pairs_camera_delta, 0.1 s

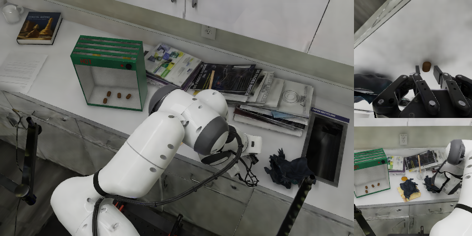R 312 155 1388, 44 30 85, -52 -68 51, 35. Camera 1227, 0 -60 -80

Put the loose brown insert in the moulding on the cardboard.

position x=-1 y=+1 z=+2 rotation rx=+0.0 ry=-1.1 rz=+0.2 grip=-35
